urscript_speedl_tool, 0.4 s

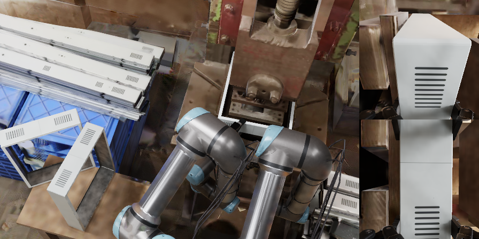R 387 1556 931, 25 -3 97, -1 -100 -3, 72. L 258 1556 962, 67 -2 74, -1 -100 -2, 72. Camera 1784, 0 84 54, 100 0 0

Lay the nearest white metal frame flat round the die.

speedl(in_tool([0.000, 0.000, 0.000, 0.00, -0.01, 0.00]), a=5) # right
rq_move(0) # right
speedl(in_tool([-0.002, 0.002, 0.001, 0.00, -0.01, 0.00]), a=5) # left
rq_move(95) # left
